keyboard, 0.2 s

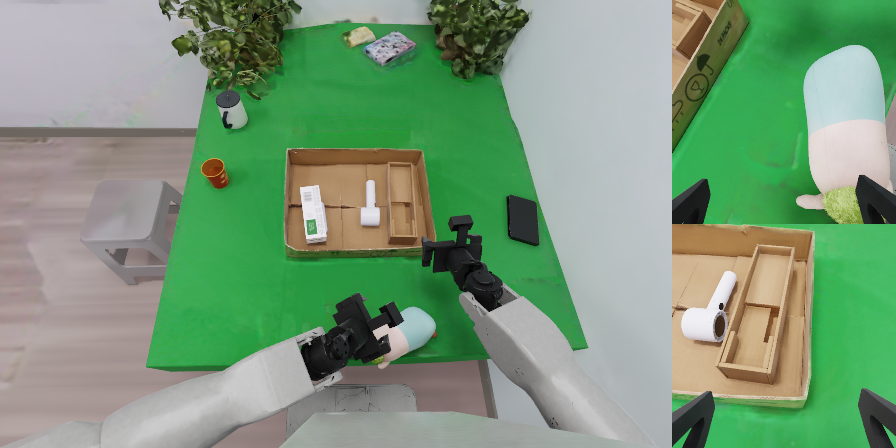R 261 749 337, -9 58 81, 99 0 11, 89. L 84 768 146, 50 75 43, 47 19 -86, 88. Base. Head 0 63. Camera 946, 0 89 45, 100 0 0

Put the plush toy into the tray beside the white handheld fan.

L> d25 f13 s43 k3 e1 l1
